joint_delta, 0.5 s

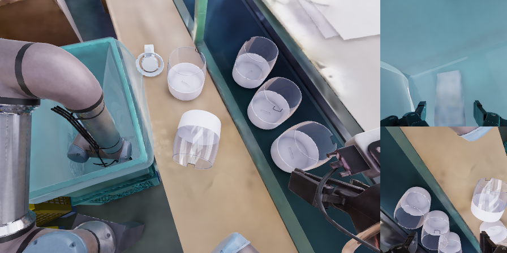R joints 60 -146 115 -84 -77 -28, 256 -193 415, 48 -1 -88, -2 100 -2, 88. L joints 97 -30 127 -171 -109 -4, 344 357 -278, -20 -36 -91, -28 91 -30, 70. Camera 150 31 740, 41 3 -91, 22 -97 6

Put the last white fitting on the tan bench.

L500510496494500500500
